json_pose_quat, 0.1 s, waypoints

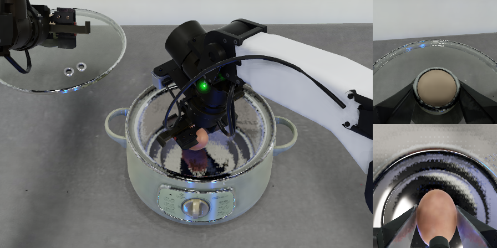R 432 8 78, 24 17 -96, 59 -80 1, 42. L 565 244 217, 84 -8 -53, -10 -99 -1, 46. Camera -42 32 617, 69 -2 -73, -2 -100 0
{"right": {"position": [0.432, 0.008, 0.078], "rotation": [0.044, -0.939, -0.310, -0.143], "gripper": 0.042}, "left": {"position": [0.565, 0.244, 0.217], "rotation": [0.022, 0.875, -0.046, 0.482], "gripper": 0.046}}

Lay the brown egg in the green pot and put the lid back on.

{"right": {"position": [0.434, 0.009, 0.075], "rotation": [0.048, -0.938, -0.310, -0.146], "gripper": 0.058}, "left": {"position": [0.565, 0.243, 0.217], "rotation": [0.019, 0.874, -0.045, 0.484], "gripper": 0.000}}
